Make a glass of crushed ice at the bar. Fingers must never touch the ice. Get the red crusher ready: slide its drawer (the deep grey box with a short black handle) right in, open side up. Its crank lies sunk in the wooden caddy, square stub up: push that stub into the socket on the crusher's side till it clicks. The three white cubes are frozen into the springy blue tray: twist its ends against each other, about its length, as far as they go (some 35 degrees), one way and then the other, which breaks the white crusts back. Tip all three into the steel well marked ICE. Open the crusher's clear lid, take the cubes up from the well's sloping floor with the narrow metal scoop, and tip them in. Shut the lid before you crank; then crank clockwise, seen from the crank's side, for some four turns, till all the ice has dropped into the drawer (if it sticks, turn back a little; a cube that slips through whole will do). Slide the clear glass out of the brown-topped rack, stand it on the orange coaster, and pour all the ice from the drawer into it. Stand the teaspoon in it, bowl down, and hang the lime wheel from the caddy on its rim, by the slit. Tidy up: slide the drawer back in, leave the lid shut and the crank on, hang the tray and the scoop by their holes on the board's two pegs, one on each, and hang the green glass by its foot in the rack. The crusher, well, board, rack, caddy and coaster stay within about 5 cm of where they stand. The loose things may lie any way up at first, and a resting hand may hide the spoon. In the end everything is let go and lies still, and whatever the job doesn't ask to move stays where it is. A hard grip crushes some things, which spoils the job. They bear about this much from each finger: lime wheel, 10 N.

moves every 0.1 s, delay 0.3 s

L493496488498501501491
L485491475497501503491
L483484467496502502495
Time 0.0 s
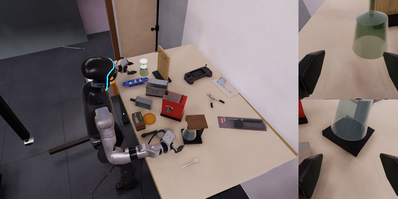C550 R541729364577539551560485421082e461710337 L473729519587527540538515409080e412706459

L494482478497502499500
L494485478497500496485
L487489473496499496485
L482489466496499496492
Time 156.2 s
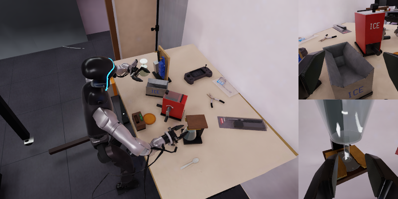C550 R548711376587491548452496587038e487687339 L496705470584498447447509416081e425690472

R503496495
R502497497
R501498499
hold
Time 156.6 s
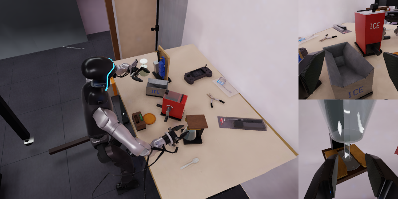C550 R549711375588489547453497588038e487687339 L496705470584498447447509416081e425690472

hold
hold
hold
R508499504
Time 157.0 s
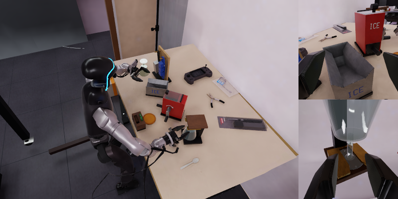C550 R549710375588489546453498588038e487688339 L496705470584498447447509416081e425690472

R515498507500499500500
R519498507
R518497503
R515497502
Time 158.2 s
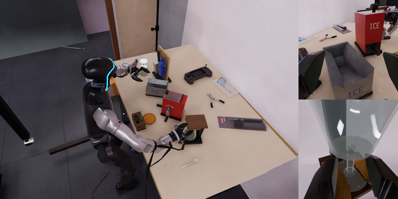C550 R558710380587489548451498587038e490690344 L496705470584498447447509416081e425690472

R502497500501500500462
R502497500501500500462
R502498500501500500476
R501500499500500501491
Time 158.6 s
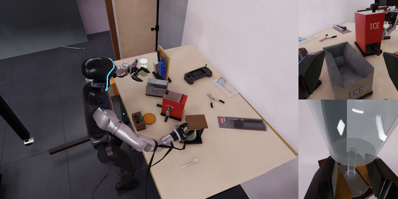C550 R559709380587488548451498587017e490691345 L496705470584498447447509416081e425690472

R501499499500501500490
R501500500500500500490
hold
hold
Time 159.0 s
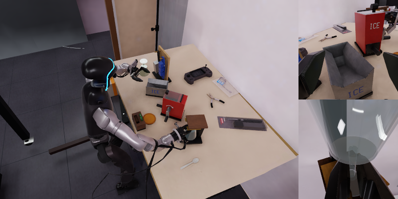C550 R559709380587489548451497587011e490691346 L496705470584498447447509416081e425690472

hold
hold
R499498499 L500497478500509499500
R498497499 L499495456500519498500
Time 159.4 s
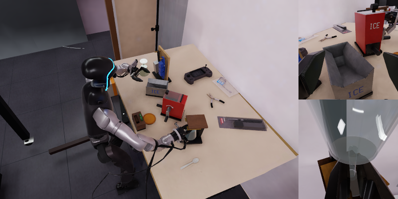C550 R559709380587488549451498587011e490691345 L496705470584498447447509416081e425690472

R493497499 L498493440501526497500
R489497500 L497494437501528497500
R481497502 L497495435500528497500
R477497502 L497495436500528498500
R473497502 L496495436500528498500
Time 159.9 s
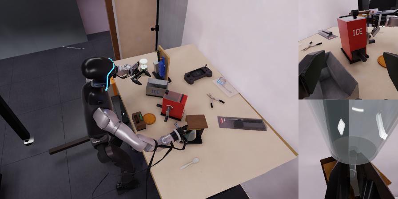C550 R558709379588490547453497588011e490689343 L496702451565495425426513435081e428690472

R471498501 L495495437501528498500
R469499501 L496497458500519499500
R469499502 L497500480500509500500
R467493510504498506490 L498501494
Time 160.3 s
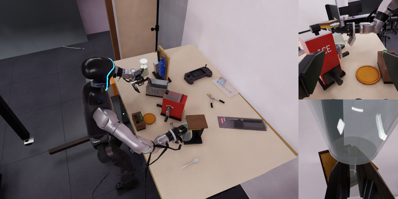C550 R551708378588489546453498588011e489686340 L496700432540494409410517459081e434691471

R464489517506498513490 L499499496
R462482529512497525490 L499499496
R459479540517496535490 L499499496
R460486542520495542490 L500499497
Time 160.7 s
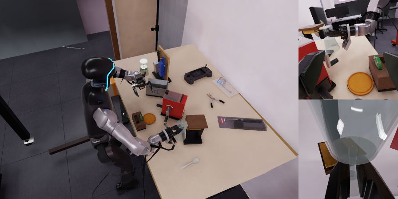C550 R542706378590493544456494590011e487680336 L495700428534494406408517465081e437692470

R460494541521495545490 L500499498
R463501538522493544490
R465504536522492543490
R468509531522492542490
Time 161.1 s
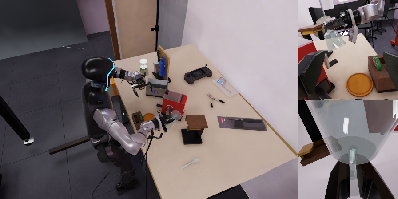C550 R532698389586522546465458584011e485668333 L495700427533494406407516466081e437693470

R470510530522491542490
R474512525521492542490
R478511523521492542490
R483509518519495542490
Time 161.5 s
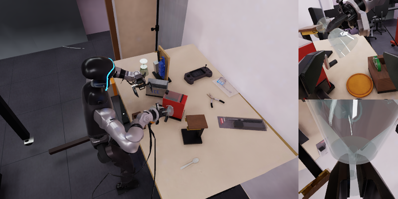C550 R523701399564548560490427568011e483664332 L495700427533494406407517466081e437693470

R484508517518495543490
R485508515516496544490
R487507512515497544490
R488504512514499544490
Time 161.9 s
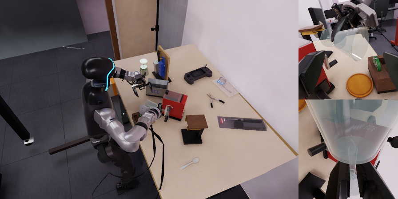C550 R517707405527560576533420551011e485664334 L495700427533494406407517467081e437693470

R487503512514499544490
R483503514514499544490e511528512
R481503515514498544490e509532513
R476497521515497543490
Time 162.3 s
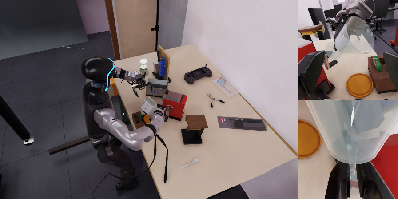C550 R513711408497556583566439544011e489670337 L495700427533494406407517467081e437693470

R473492526516496541490
R482493517511498527490
R493493508506500512490
R501494502503501503490
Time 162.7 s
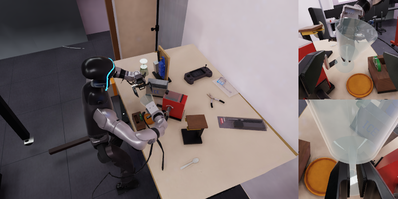C550 R504716414468535588588476541011e492679342 L495700427533494406407517467081e437693470

R499495502
R499496502
R498496503
R498497502
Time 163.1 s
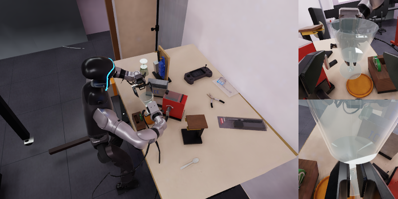C550 R502715416465528589590484540011e492682344 L495700427533494406407517467081e437693470

R498498502
R499499501
hold
hold
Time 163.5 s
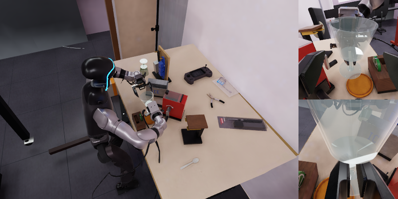C550 R502715416465526590590484540011e492682344 L495700427533494406407517467081e438693469

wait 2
L504500489501500500500
L507501480502499500500
L506503480503499501500
L505504483503500501500
L505503484
L505502485
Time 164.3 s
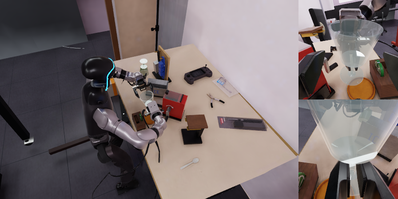C550 R502714416465526590590484540011e492682344 L497700422534494406407516466081e439693469

L503502487
L503502490
L502502492
L502502492
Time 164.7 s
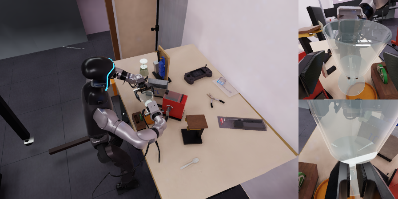C550 R502714416465526590590484540011e492682344 L499700417533495406407516466081e441693468

L502501492
L502501491
L502502493
L501502496
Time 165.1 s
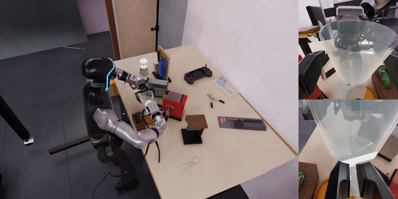C550 R502714416465526590590484540011e492682344 L500700414533495406407516466081e442694467

L500502499
hold
hold
L500501500501500499460
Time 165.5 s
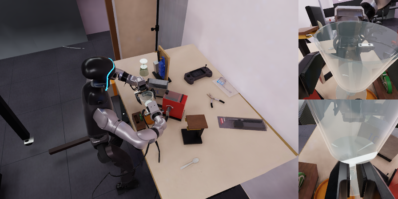C550 R502714416465526590590484540011e492682344 L500700413533495406407516466081e443694467

L500501500501500499460
L500500500500500500460
L500500500500500500460
L500500500500500500460
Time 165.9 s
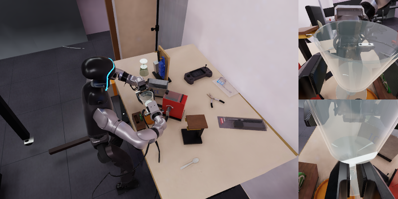C550 R502714416464526590590484540011e492682344 L500700413533496406407516466068e443694467

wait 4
R500500500500500500524
R500500500500500499524
R500500500500500500519
hold
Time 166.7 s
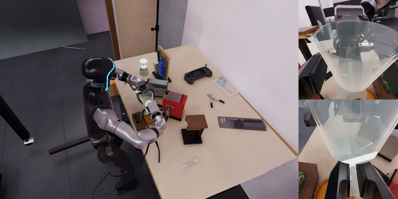C550 R502714416465526590590484540023e492682344 L500700413533496406407517467068e443694467

hold
hold
hold
R505497485
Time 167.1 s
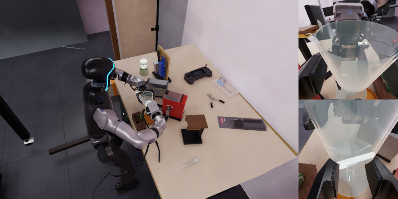C550 R502714416465525590590484540034e492682343 L500700413533497406407517467068e443694467

R511492470
R521493461497505502500
R527498461493509503500
R535507459487517505500 L503515490502499510490
R541515456482523506500 L506530481504499521490
R543519452480527506486 L505535481505499521490
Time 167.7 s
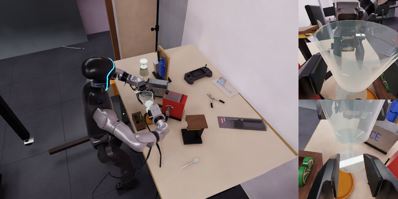C550 R509712403470530590593488535034e489678339 L500701413534496406407515466068e444694467

R542520450479528505486 L503531487504500515490
R541519447480530502492 L502524495502499507490
R539518445481532501500 L501520498502500503490
R536518443482533501500 L499513500
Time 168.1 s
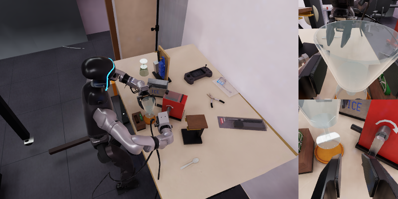C550 R523718386495550586600498507021e486674334 L502710407534506406406497466068e445696465

R534519441483535501500 L498506500
R532518439485537502500 L498503499
R530518436485539502500 L498502499
R526519434486542504500 L498502499
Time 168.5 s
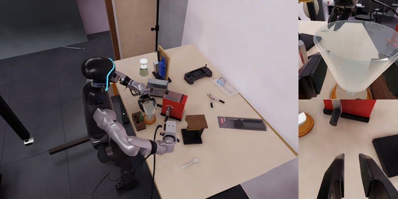C550 R534723368526567570595496468021e483670331 L503714407536507407407496464068e446697463

R524519432487543505500e497505497 L497502499
R521519431488544506500e501509500 L498501499
R521515433489545505500
R516505457494529502500
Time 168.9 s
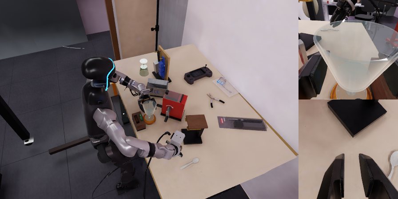C550 R542730347549578539570492429021e483670330 L502714407535508407407496465068e446697463

R506502474496515502500
R502498486497505500500
R501498491498503500500
R501499493
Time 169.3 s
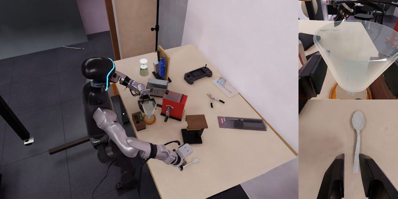C550 R546732336555582518546489412021e483672331 L502714407534508406406496465068e446697463

R501499493
R501499494
R500499496
R500500497
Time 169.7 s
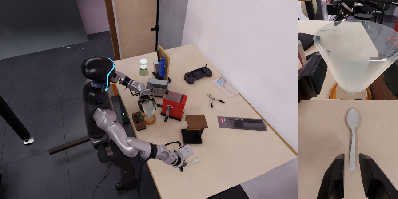C550 R546732335555582517544488411021e484672331 L502714407534508406406496465068e446697463

hold
hold
hold
hold
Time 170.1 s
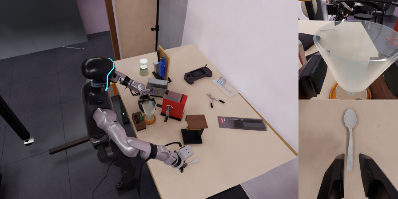C550 R547732334555582516544488411021e484672331 L502714407534508406406496465068e446697463

L501504501
L501506501
L501506501
L500505500
L500506500
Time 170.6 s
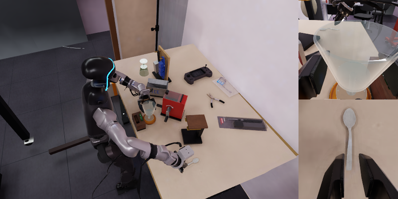C550 R546732334555582516544488411021e484672331 L502715407534509406406496465068e446698463

L500506500
L500506500
L499506499
L499506499
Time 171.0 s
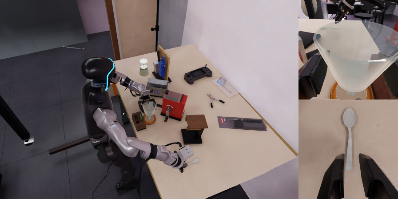C550 R546732334555582516544488411021e484672331 L503717407534509406406497465068e447699462

L499506499
L500507499
L500508500
L499510500
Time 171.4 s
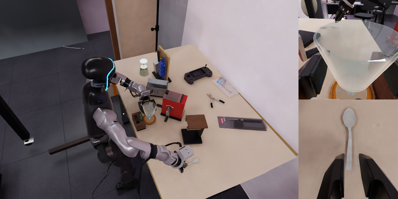C550 R546732334555582516544488411021e484672331 L503718407534507406406497465068e447699462

L500500500500500500490
hold
hold
hold
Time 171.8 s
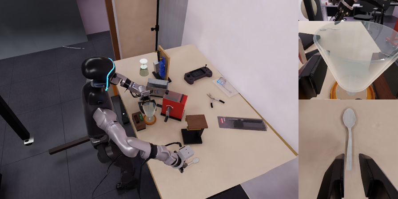C550 R546732334555582516544488411021e484672331 L503717407533506406406499466068e447700461

hold
hold
L501501501500500500514
L501501500500500500512
L501501501500500500510
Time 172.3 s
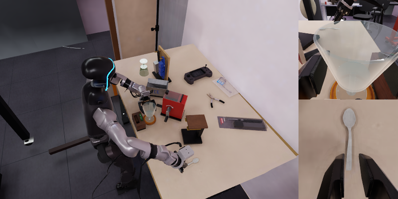C550 R546732334555582516544488411021e484672331 L502717407533507406406498467069e447700461

hold
hold
hold
L495499513
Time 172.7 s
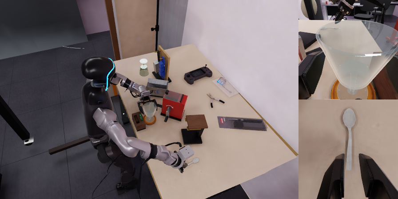C550 R546732334555582516544488411021e484672331 L503718407534507406406498466079e447700461

L490497527
L488496536499498500500
L488494537499496499500
L488497535501486497487
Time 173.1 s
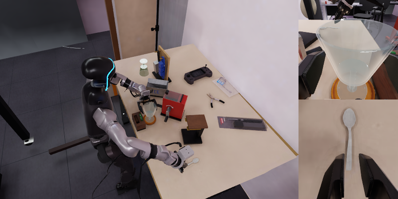C550 R546732334555582516544488411021e484672331 L501718411533508406406499467079e445699463

L489500533502476496487
L494508527498470503476
L500513523493470509482
L514516515495467511479
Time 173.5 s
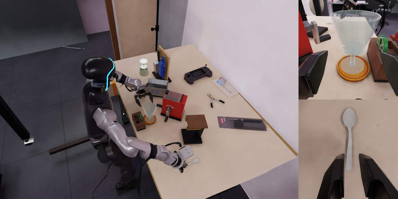C550 R546732334555582516544488411021e484672331 L496719425548509413413500452067e436697467

L524517509499465512487
L534519506507465507494
L539525507513466503500e512523484
L527518506511478501500e509519487
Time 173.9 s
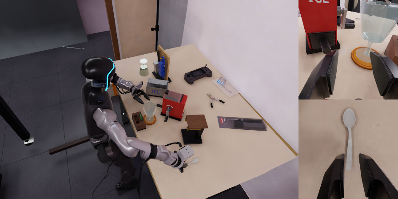C550 R546732334555582516544488411021e484672331 L502724432581513443444488418038e429698468

L512510508508489500500
L501505508504496501500
L499503503
L498503501
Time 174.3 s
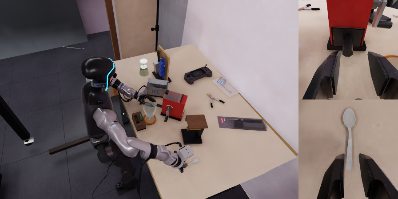C550 R546732334555582516544488411021e484672331 L510729433592519465465496406038e431702465

L498502500
L498502500
hold
hold
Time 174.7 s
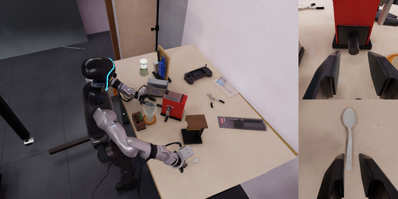C550 R546732334555582516544488411021e484672331 L510729433592520466466496406038e431702465

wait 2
L509502497
L517504494
L518506494
L515507495
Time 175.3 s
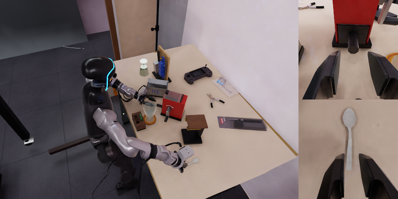C550 R546732334555582516544488411021e484672331 L510729432592519466466496406038e432703464

L512507495
L511505496
L509505497
L508504496501501500500
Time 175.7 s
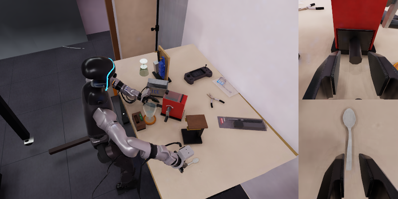C550 R546732334555582516544488411021e484672331 L517731431592519467467497406038e436705462

L505503496
L506501496
L507501495
L507501495
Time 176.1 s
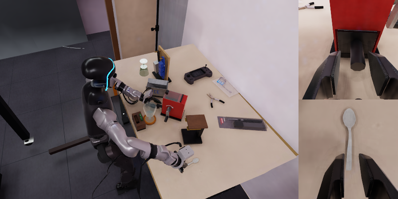C550 R546732334555582516544488411021e484672331 L519732430592520467467497406038e439706460

L504501497
L502500497
L501499497499501499462
L501499497499501499462
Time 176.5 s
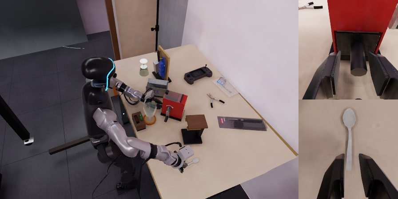C550 R546732334555582516544488411021e484672331 L521733430592520467467497406038e440706459

L501498497500501499477
L501499499500500500484
L501499499500500500484
L501499499500500500484
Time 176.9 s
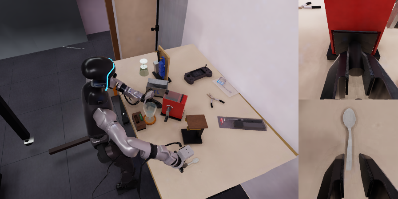C550 R546732334555582516544488411021e484672331 L521733429592520466465497406017e440706459

L501499499
L501499499
L501499500
L501499500
L501499499
L501499499
L501499499
L501499499
L497499501
L492499503
L484498506
L478499509
L474499510
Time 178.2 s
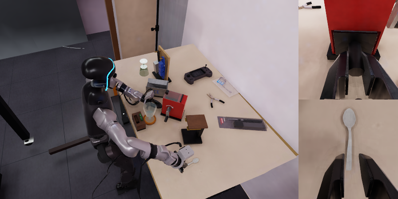C550 R546732334555582516544488411021e484672331 L520733429592520466465497406017e439706460

L473498510
L472498511
L472498511
L472498511
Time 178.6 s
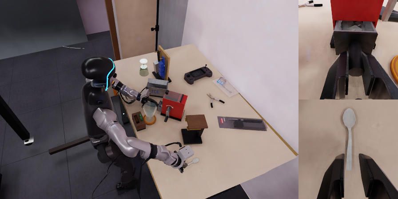C550 R546732334555582516544488411021e484672331 L511733432592520465465497406017e432704463

L472498511
L471498511
L471498511
L477487513499505497490
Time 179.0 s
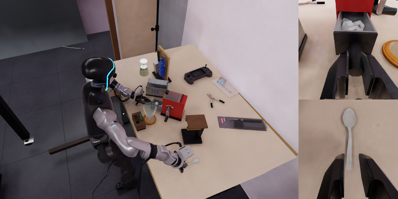C550 R546732334555582516544488411021e484672331 L501733436592520466465497406017e424701466

L483475515498510495490
L491461518497515492490
L494458521497516492490
L497456524499517493490
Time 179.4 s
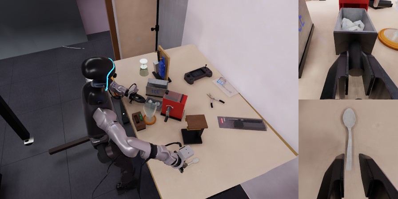C550 R546732334555582516544488411021e484672331 L492729442589519459458499409017e418694469

L499455526500517495490
L501455527504517498490
L503457528507517501490
L509460526511515504490
